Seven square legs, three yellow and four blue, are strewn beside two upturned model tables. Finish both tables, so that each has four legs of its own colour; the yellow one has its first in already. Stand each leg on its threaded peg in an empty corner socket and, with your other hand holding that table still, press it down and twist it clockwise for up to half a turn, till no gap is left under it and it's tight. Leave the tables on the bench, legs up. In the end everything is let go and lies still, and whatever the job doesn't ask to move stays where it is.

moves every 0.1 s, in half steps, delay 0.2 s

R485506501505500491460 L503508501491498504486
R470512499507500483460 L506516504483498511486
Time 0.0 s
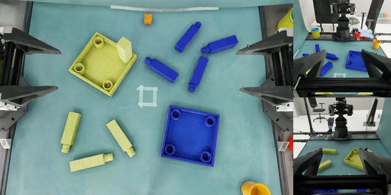C577 R546590282400503501501501600067 L460591285600504500500498400066

R448510499512498474460 L509526505473496518492
R437506498515496468473 L512526505467494519500
R429506501515496463486 L514524506462492519500
R429508501515494463500 L514522506462490519500
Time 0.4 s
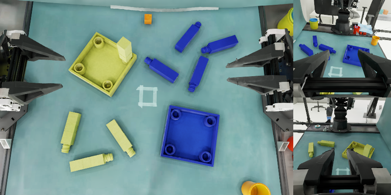C577 R538595283403523501499493600007 L461598285599516501504482402053

R430512508516492465500 L513520505462490519500
R434516515515490466500 L513520505463490520500
R435520527506490468500 L514520502465488519500
R437524535504488471500 L513516500466488517500
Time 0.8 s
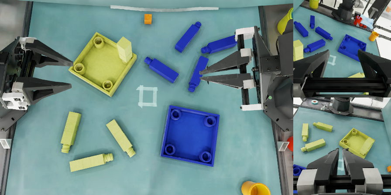C577 R527601283410544500491482598005 L463604286596529502513463408053

R452514530500492482500 L511508499477490511500
R456514533498490487500 L511504499480492510500
R452514539501484488500 L511504499480490510500
R449518550499482489500 L511506499480490510500
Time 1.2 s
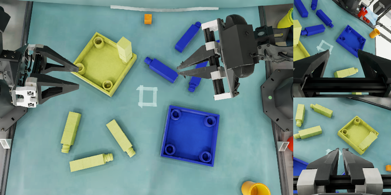C577 R519608289420559495479481596005 L464609286592540502524449418053

R451518555498482492500 L513506498481490512500
R452516557496482496500 L512506496481490512500
R454516556496480496500 L511506495481490512500
R469500537496488500500 L508498494489496505500
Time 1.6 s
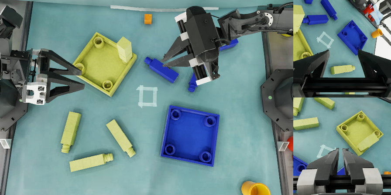C577 R512616298427567485465482592005 L465614286587549503536440429053

R472502538496486502500 L510498493489496505500
R470508544496480502500 L512502492484492508500
R466518557496478500500 L512506492480490510500
R477502545496488502500 L510496493488496504500
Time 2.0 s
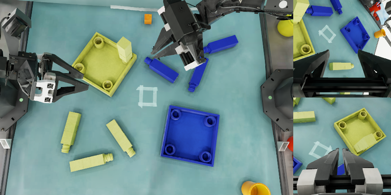C577 R506623307433570474452487587005 L466617286583556502546436439053

R476502541496486502500 L511498490487494504500
R471510541496478502500 L511500490484492508500
R469522551496474500500 L513504489480490510500
R479504539496486502500 L511498490487494506500
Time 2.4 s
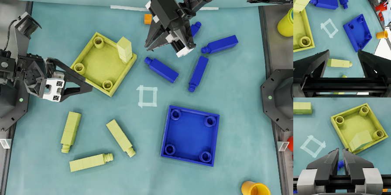C577 R502631314440571464442491581005 L467621285578562501554433448053

R474506537499484503500 L510498488487494504500
R463514534499478503500 L509502487484492508500
R458526536497474499500 L511506486480488510500
R448520539498476501500 L512508483478488511500
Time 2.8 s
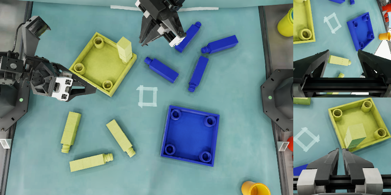C577 R499638320446572457434495575005 L467623284575567500560433457053

R440516536496476502500 L514506482480488510500
R435512530497476504500 L514506482478488511500
R430506521496478504500 L514508480478486513500
R425502515496480506500 L514512478476484514500
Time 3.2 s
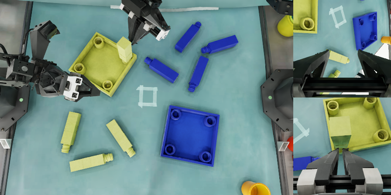C577 R490648326456572447423500564005 L468627281568573497570434472053

R438488506496484506500 L513506480481488512500
R446482495495484507500 L514508478479486512500
R447476488495484509500 L514514475474482515500
R463468487498488510500 L514518469471480519500
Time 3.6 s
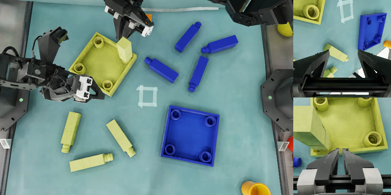C577 R481655330462571440418504557005 L470632279561579493579439489053

R476456487500492509500 L515518466471480519500
R486458489499496507500 L515520466471478519500
R488458488501498506500 L516520465469478519500
R488458488502498508500 L516518465469478519500
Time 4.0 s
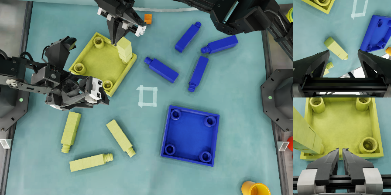C577 R477657329464569437415504553005 L471639274549586486587452513053

R489456492502498508500 L516518465469476519500
R491454495502498508500 L515518466469476519500
R492458497502500508500 L516518465469476519500
R493466499 L515518466469476519500
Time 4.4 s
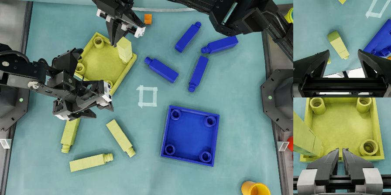C577 R477655328463568437415503553005 L473645268539589477589470534053

R497480499 L514512469472478516500
R499494498 L513504476478484511500
L514500482484486508500
L513500485486486507500
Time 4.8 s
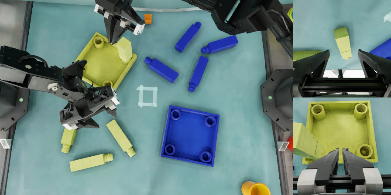C577 R476652328462568437415501553005 L474649264533589469587484546053

L511500486486488507500
L512496488487490506500
L510494488487490506500
L510494488487488504500
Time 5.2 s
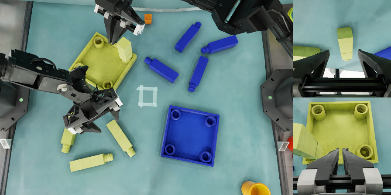C577 R476652328462568437415501553005 L475652262529589464585493553053

L510494488488490504500
L507492492492494502500
L509486496495496498500
L507486496
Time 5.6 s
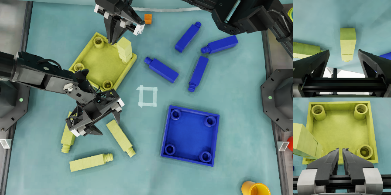C577 R476652328462568437415501553005 L475654260527588461582500557053

L507484496
L505484497
L505484497
L505486497
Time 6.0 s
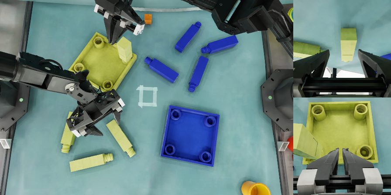C577 R476652328462568437415501553005 L475654260527588461582501558053

L505486497
L504488498
L502492499
hold
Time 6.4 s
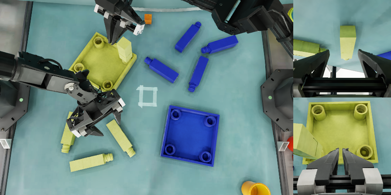C577 R476652328462568437415501553005 L476652260528587460582500558053

hold
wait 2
L507518501
L513532505
L513532503
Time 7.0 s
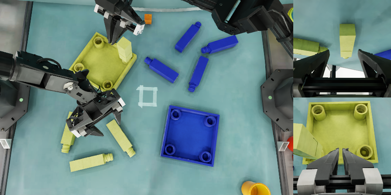C577 R476652328462568437415501553005 L476652260529587460581500558053

L506534504
L501534502
L498534501
L495532503
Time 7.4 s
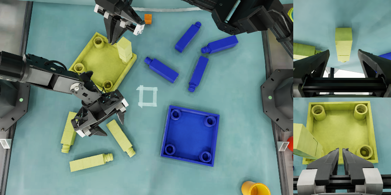C577 R476652328462568437415501553005 L479656260530587460582499558053

L492526502
L489526501
L490526503
L487530502
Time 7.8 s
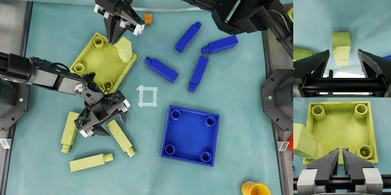C577 R476652328462568437415501553005 L480659260531586460581498558053

L487532500
L485528501
L487520500
L486516503
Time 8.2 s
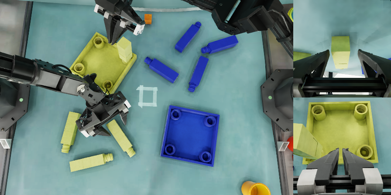C577 R476652328462568437415501553005 L480661260531586460581498558053

L487516500
L487516500
L487516500
L489512501
L493506499
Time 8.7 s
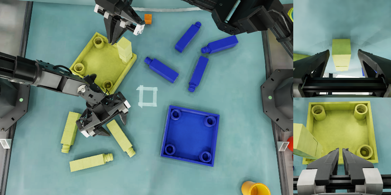C577 R476652328462568437415501553005 L479662260530587460581499558053

L496504500
hold
hold
hold
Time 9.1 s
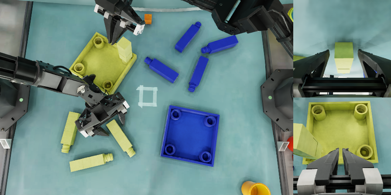C577 R476652328462568437415501553005 L478663260529587460581500558053

hold
L501500502502500499464
L500500500502500499464
L500498500500500500478
L500500500500500500488
L500498500500500500488
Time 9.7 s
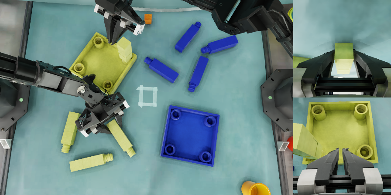C577 R476652328462568437415501553005 L478663260529587460581499558030

L502498499500500500488
R501510502499498498500 L497474504505504502490
R504518507 L495450509510506502490
R504524507 L497438526521516503490
R504534509 L501436538532522502490
R504538507 L502442548538522504490
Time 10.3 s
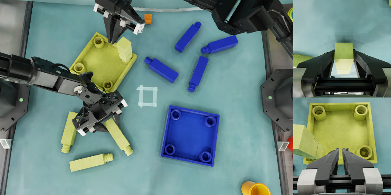C577 R476651328462568437415501552005 L476659263524590465583500556030

R504542507 L502442550540522505490
R507546510 L503442552541520507490
R510546511 L502438550542518508490
R515548513 L502436548540516509490
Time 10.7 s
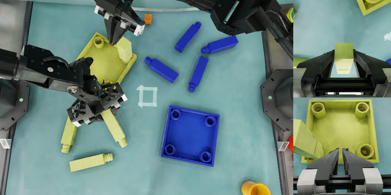C577 R476654328462568437414500551005 L474651271515598483589494545030

R517548512 L500436549541516511490
R513542509 L502436548541516511490
R509532505 L501438547541514511490
R508530503 L501440547541514511490
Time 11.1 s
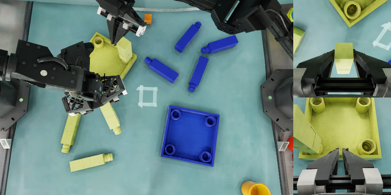C577 R477657330462568437414499552005 L472643280504600507593494535030

R506530504 L501442547541514511490
R506530504 L502446546541512511490
R508530503 L502450546541512511490
R508530503 L500460545541512511490
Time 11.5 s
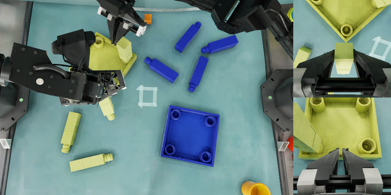C577 R477657330461567437415500552005 L470634289496594533597496525030

R507528501 L501468542538510510490
R507528501 L502476532529508508490
R507528501 L506484526525506506490
R507528501 L507488523521506503490
